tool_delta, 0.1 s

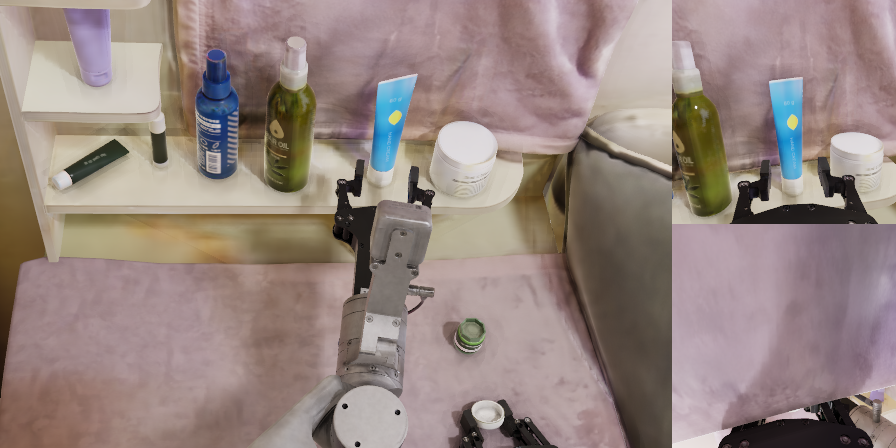R 221 799 408, -35 8 93, -94 -2 -35, 31. L 107 654 583, 8 -12 99, 100 0 -8, 44. Camera 809, 7 78 63, 100 -9 0

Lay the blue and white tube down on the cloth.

R502499501500500499469 L500498504501501500501
